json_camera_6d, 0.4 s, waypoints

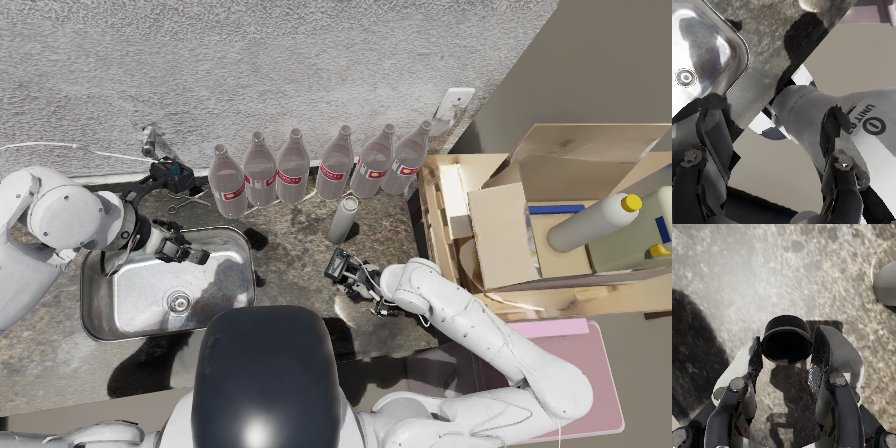R 17 136 1136, -64 3 77, 41 -84 36, 37. L -249 42 769, 39 25 89, 81 37 -46, 65. Camera 1194, 13 -33 -94
{"right": {"position": [0.017, 0.136, 1.136], "rotation": [-0.657, -0.545, -0.521, 0.406, -0.838, 0.364], "gripper": 0.037}, "left": {"position": [-0.249, 0.042, 0.769], "rotation": [0.445, -0.894, 0.059, 0.806, 0.371, -0.461], "gripper": 0.065}}

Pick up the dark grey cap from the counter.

{"right": {"position": [0.007, 0.094, 1.093], "rotation": [-0.305, -0.485, -0.820, 0.430, -0.838, 0.336], "gripper": 0.000}, "left": {"position": [-0.249, 0.041, 0.769], "rotation": [0.445, -0.894, 0.059, 0.807, 0.371, -0.460], "gripper": 0.066}}
